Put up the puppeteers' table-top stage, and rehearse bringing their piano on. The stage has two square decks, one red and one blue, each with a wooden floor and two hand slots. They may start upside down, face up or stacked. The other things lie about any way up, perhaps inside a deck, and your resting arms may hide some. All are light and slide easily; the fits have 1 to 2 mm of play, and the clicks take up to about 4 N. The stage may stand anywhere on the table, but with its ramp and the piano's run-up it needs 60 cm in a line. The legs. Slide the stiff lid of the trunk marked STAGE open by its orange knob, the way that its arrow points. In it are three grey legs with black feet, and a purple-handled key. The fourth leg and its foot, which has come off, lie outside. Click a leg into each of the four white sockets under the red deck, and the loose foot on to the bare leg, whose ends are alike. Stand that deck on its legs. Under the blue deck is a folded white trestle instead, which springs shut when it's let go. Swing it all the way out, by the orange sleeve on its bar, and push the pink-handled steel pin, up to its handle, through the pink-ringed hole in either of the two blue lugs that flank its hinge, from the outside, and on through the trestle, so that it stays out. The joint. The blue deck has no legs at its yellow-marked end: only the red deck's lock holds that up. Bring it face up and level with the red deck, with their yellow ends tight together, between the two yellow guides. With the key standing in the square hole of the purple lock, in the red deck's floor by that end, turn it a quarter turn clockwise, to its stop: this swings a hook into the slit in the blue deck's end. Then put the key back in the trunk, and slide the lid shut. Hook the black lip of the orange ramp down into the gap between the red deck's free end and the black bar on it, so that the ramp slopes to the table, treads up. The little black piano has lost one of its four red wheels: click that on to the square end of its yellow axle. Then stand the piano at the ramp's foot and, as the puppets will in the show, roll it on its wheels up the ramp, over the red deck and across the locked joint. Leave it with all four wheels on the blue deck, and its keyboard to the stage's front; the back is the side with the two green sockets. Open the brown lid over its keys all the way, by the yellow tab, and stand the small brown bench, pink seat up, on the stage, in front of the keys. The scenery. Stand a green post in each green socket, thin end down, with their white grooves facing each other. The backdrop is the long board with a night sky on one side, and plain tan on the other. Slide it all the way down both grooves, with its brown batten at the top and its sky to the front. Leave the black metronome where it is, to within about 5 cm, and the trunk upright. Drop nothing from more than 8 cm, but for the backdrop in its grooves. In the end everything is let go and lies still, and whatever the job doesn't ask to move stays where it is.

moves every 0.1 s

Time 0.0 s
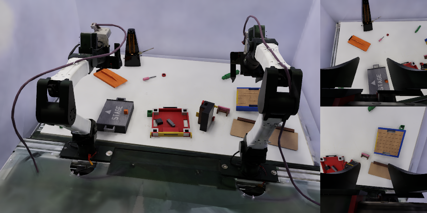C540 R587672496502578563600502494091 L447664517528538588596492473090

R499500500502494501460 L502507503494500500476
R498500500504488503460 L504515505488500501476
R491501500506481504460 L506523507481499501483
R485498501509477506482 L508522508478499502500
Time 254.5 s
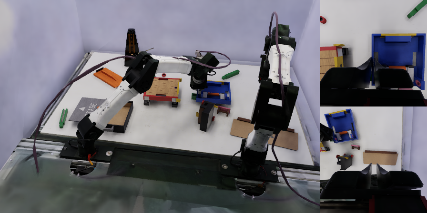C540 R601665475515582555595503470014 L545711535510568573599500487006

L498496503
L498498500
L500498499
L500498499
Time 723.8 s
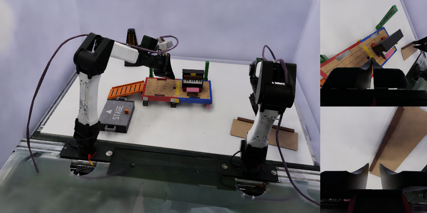C540 R604705478542589517504516401035 L515690527574553541566457438000

R508512489494513505500
R506509490495510504500
R505507490495514505500
R504508488493518506500
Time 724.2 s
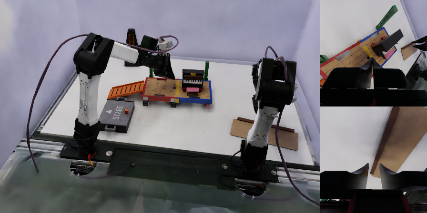C540 R606707478540591512493516402035 L515690527574553541566457438000

R503508488493516506500
R501508485492519507500
R498507483491522508500
R498505484491518507500
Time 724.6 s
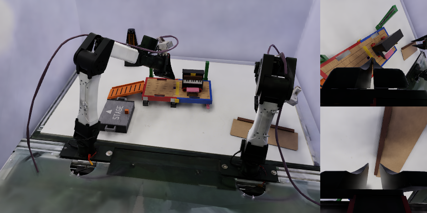C540 R608707479537593505477515404035 L515690527574553541566457438000

R497506483491512505500
R496505482492507504500
R496505482492504503500
R497505483492503503500
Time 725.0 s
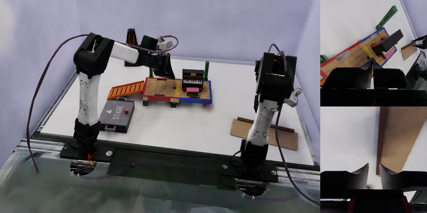C540 R608708479535594501468514406035 L515689527574553541566457438000

R497505484492503502500
R498504485493502502500
R498503489495501501500
R499501493497500501500
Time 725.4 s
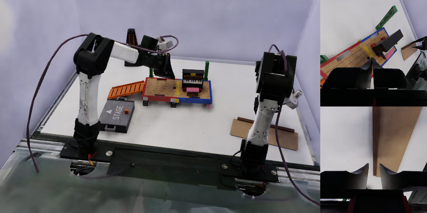C540 R607709476534594496466508406035 L515689527574553541565457438000

R500501496
hold
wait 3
R502506500
R504511500
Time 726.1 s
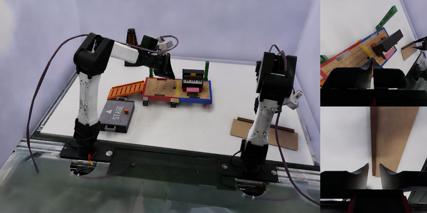C540 R608709475533594494465507407035 L515689527574553541565457438000

R505515500
R504517499
R502516499
R502514499
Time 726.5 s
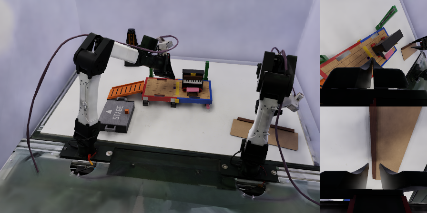C540 R609712475533594494464506407035 L515689527574553541565457438000

R502514499
R503515499
R503515498
R501512499
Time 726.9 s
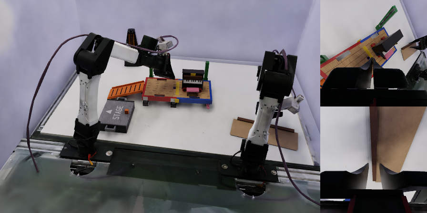C540 R610714475533594494464507407035 L515689527574553541565457438000

R500509499
R499507499
R499507499
R498507498
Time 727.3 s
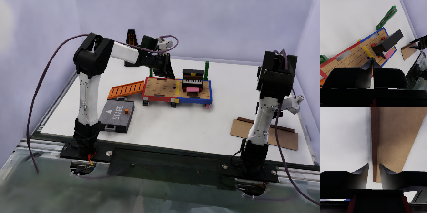C540 R610714475533594495465507407035 L515689527574553541565457438000

R498507497
R498505497
R499503499
hold
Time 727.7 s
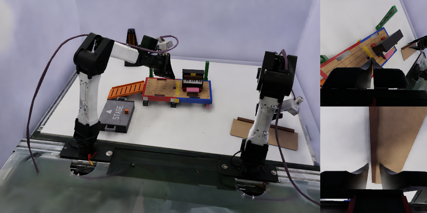C540 R610716474533594494466506406035 L515689527574553541565457438000

hold
R500501500500500500464
R500501500500500500464
R501501502501501499477
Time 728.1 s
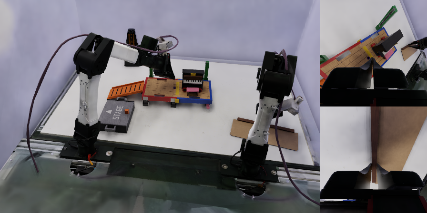C540 R610716474533594495467506406016 L515689527574553541565457438000

R500502500500501500485
R500502500500501500485
R500502500500501500485
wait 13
R500491500 L499500500500500500530
R500480500 L500500500500500500530
R500467507506500498490 L500500500500500500525
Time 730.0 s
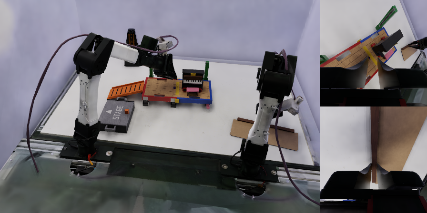C540 R610716474533594495467506406016 L515689527574553541565457438028

R500454515512499497490
R501448519515499496490
R499443526518497496490
R495444528519496497490
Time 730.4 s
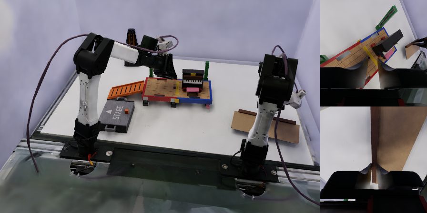C540 R610706479535593506467519407016 L515689527574553541565457438029

R491448527518494499490
R485448529519492500490
R482446531520490501490
R481448531519489501490
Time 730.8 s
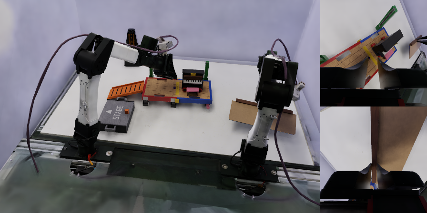C540 R607697485533592521472531409016 L515689527574553541565457438029

R479446532520488501490
R476445533521486502490
R476446532521486501490
R474443534522485502490
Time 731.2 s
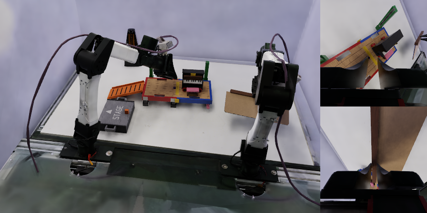C540 R601690490527590533479539411016 L515689527574553541565457438029

R472441534522484502490
R473443532521485502490
R469441531522484502490
R467440529523483503490
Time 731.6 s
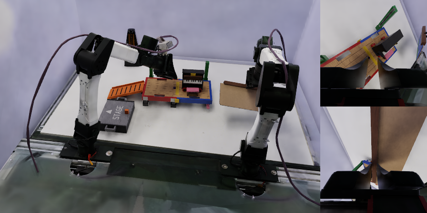C540 R593682497517586548489550414016 L515689527574553541565457438029

R468441526522483503490
R466438526523482503490
R464436525523481503490
R466438523522483503490
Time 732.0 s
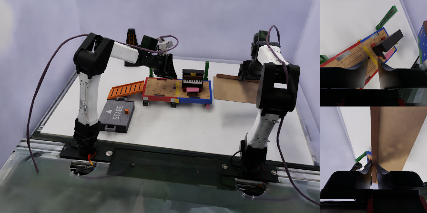C540 R585676502507582557496557418016 L515689527574553541565457438029

R463436521523482503490 L488500496
R461435519524481503490 L476500492
R464439517522482503490 L472500490
R464438515522482503490 L473479497506499498500
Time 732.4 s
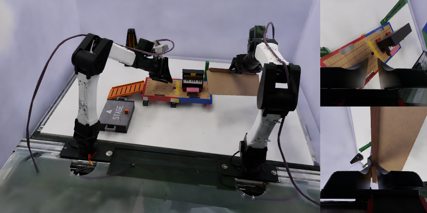C540 R575668506493576565506566425016 L509694526572556542568457441029

R466437513522482503490 L481457505513499496500
R464437512523482504490 L484446510516498495500
R470443510520485503490 L488456508514499496500
R470443508520485503490 L486458509513498496500
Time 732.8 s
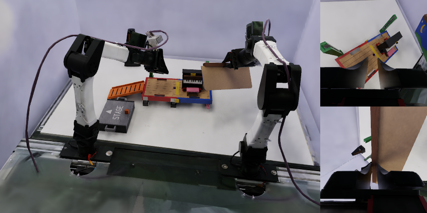C540 R568662507481570569512572431016 L505682529573548549568461438029

R469442507521484503490 L484458509513496497500
R464439506522482504490 L480452510514495496500
R470444506520484503490 L484455508513496496500
R469443504520484503490 L483452505513495494500
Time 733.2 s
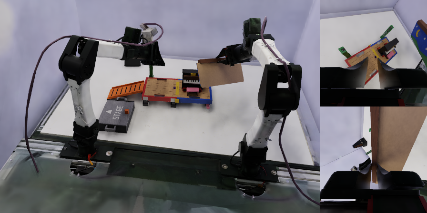C540 R560657508470564571517577438016 L500673532572541556569465437029

R468443503520483504490 L483452504512495492500
R464443502521481504490 L480447503512494491500
R469448502519484504490 L483456501509495492500
R468448501519483504490 L485457494506496488500
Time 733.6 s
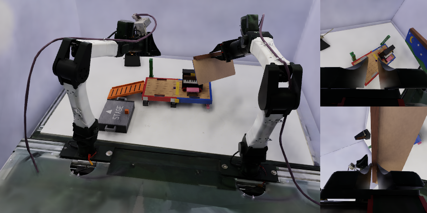C540 R553651508460557571521582446016 L495660534571530564570467437029

R466447499520482504490 L486458489503497484500
R464445497520481505490 L485457486502497482500
R458442494522478506490 L485452479501499478500
R456439491523476506490 L487449474500501475500
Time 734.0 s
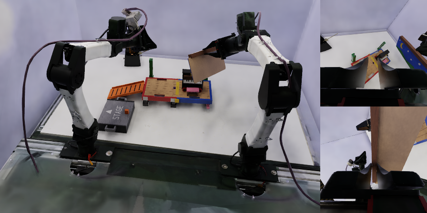C540 R546647507449552569524585454016 L491652532571520567568460439029

R463444492521479505490 L491461476499502479500
R461444489522477506490 L491463472497504477500
R460443485522475507490 L491465468496505476500
R466449487520479506490 L493475473495505480500
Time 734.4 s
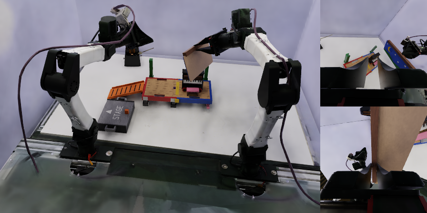C540 R537641505436544563528590465016 L488642525575506566559446439030

R464447483521477507490 L492471468495507479500
R463447480522476507490 L492469464495509477500
R469450483520480507490 L493479469494508482500
R467451480521477507490 L492478463494509481500
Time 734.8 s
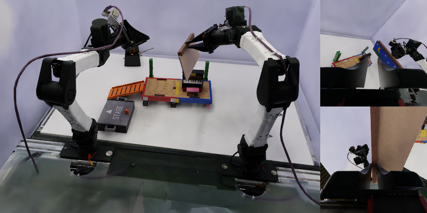C540 R527637502423537553528593477016 L484636517577495563545434440030

R466452477521476508490 L492477459493511480500
R472454480520479507490 L492484465493509483500
R469456477520477508490 L491484462492511482500
R469457475520476508490 L491485458492513482500
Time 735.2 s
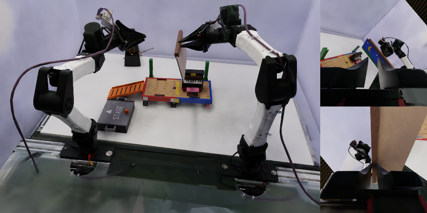C540 R520634499414530541527595487016 L482630508580485558529425440030

R474458477519479508490 L492492464492512485500
R472462475518476508490 L491493460490513485500
R472465474518475509490 L491493456489515484500
R475466477517478509490 L492497462490513487500
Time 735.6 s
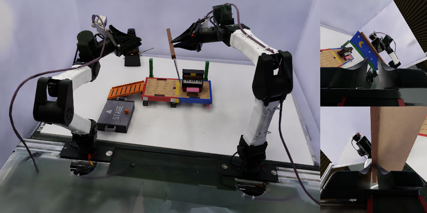C540 R511632495406524525524597498016 L478629496584476550509417445030

R472474476515475509490 L491501459488514487500
R471479475514474509490 L490504457486516487500
R477478479514477509490 L491507466486513490500
R477489483510479508490 L494511472485512492500
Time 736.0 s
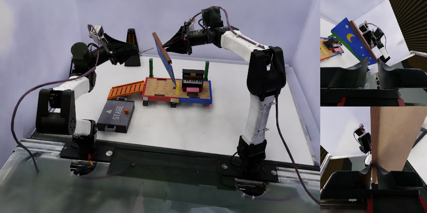C540 R503635491402520507520598502016 L475630486586472543494412454030

R479496487507481507490 L496513478484512493500
R478502491506481507490 L495520482482511494500
R480510495503483505490 L496525493480508495500
R484512498501486504490 L499526500480506496500
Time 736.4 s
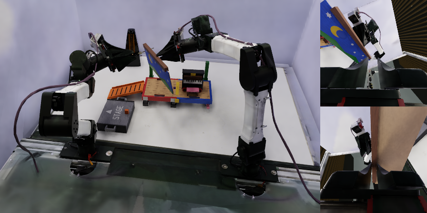C540 R497646492402520494520598497016 L474636481588474539486406468030

R487511500501489504490 L501528507480504497500
R491498498503491505490 L501524509483502497500
R493486494506492506490 L501527514483500498500
R495476491508493507490 L501528517482499498500
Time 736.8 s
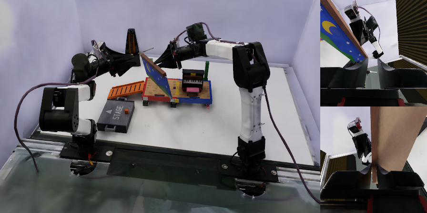C540 R495655494403522490523597491016 L474642484589478541484403481030

R497472490510493507490 L502529518483498499500
R497472490509493507490 L502526517484498499500
R497473490509493507490 L506518514488498499500
R497473490508494507490 L509511513491498499500
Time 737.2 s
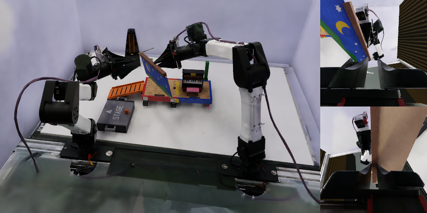C540 R495654493403520488521597493016 L475648488589482542484402493030

R497475492508494506490 L511507511494498499500
R498479494507496505490 L510504512496497499500
R500484496505498503490 L508501513497496500500
R502493498 L508499512498496500500
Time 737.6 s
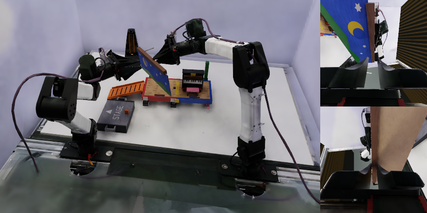C540 R494648492403516485517599500016 L478650489589484543483401498030

R502497498 L508497512499496500500
R502498499 L507496512500497500500
R502498499 L505497511500497500500
R501499499 L502497509500497500500
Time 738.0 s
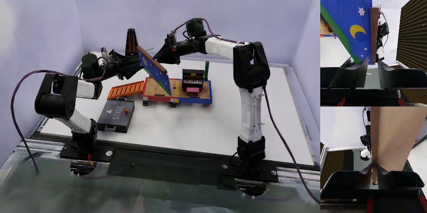C540 R494648492402516485516599501016 L480650491589484543483401498030

L501496506
R500503501 L501495505
R500504501 L501495504
R500504502 L501495504
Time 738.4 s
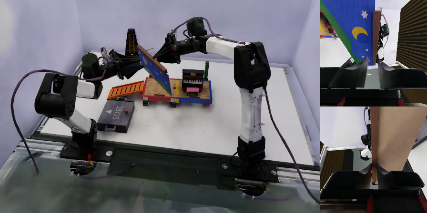C540 R494647491402516485516599502016 L480650491588484544483402498030

R500504502 L501496503
R500504501 L500499503
R500504501
R500504501
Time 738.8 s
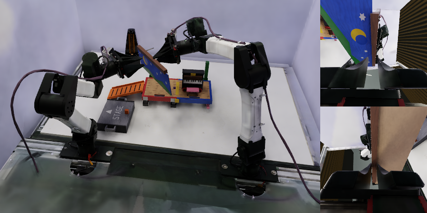C540 R494647491402516485516599502016 L480649492588483545483402497030

R500504501
R500504501
R500503501
R500503501 L506497502
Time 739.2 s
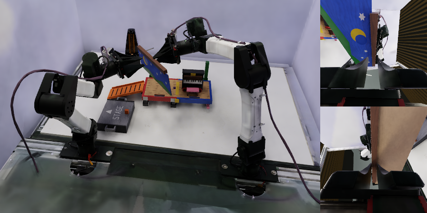C540 R494647492402516485516599501016 L480649492588484545483401497030

R500503501 L510495504501500501500
R500503501 L511494505
R500502500 L509497507
L508501508
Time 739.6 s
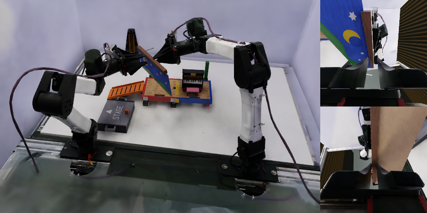C540 R494647492402517485517599501016 L483646493588483544483402495030

L508503507
L508502506
L507500506
L508499506
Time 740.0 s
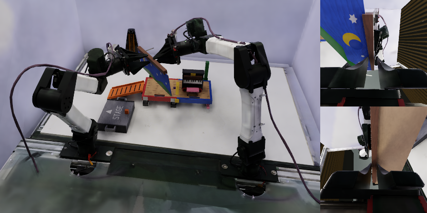C540 R494648492402517485517599501016 L486647495588484545484401497030

L506499505
L504500503
L501501502
hold
